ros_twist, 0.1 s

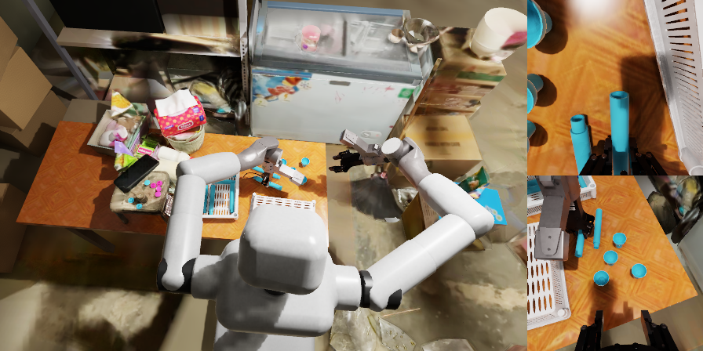R 510 -217 181, 20 63 -75, 95 -31 0, 45. L 486 38 17, 0 0 -100, -94 35 0, 18. Camera -125 30 1257, 46 2 -89, 7 -100 1

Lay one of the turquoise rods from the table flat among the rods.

right_twist: {linear: {x: 0.000, y: 0.000, z: 0.000}, angular: {x: 0.00, y: 0.00, z: 0.00}}
right_gripper: {position: 0.045}
left_twist: {linear: {x: -0.004, y: 0.005, z: 0.062}, angular: {x: 0.00, y: 0.00, z: 0.00}}
left_gripper: {position: 0.007}
